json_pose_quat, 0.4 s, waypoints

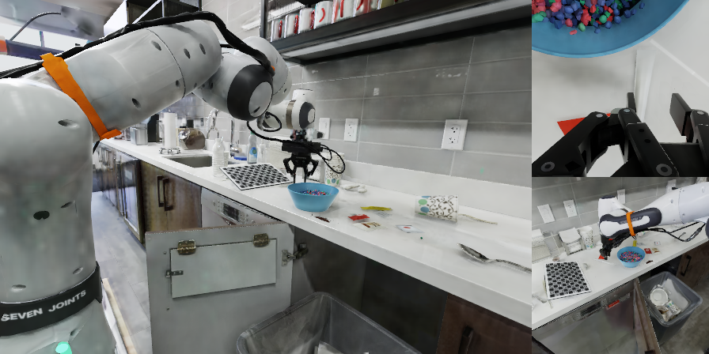R 778 257 57, 10 8 -99, -57 82 1, 38. Camera 14 -430 290, 63 74 -21, 77 -64 3
{"arm": {"position": [0.778, 0.257, 0.057], "rotation": [0.062, -0.300, 0.952, 0.023], "gripper": 0.038}}

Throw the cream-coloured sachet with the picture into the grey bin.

{"arm": {"position": [0.780, 0.255, 0.032], "rotation": [0.060, -0.288, 0.956, 0.016]}}
